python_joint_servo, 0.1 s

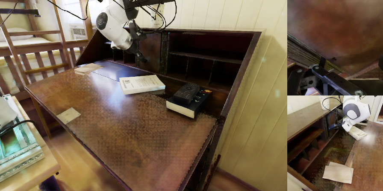R joints 1 30 -5 -108 148 166 61, 720 -56 87, 80 6 -60, -25 -87 -43, 84. Camera 71 -657 292, 65 59 -48, 67 -74 -1
arm.servo_j([0.019, 0.518, -0.082, -1.886, 2.590, 2.899, 1.067])
arm.gripper.move(0.084)

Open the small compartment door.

arm.servo_j([0.012, 0.482, -0.105, -1.947, 2.608, 2.858, 1.040])
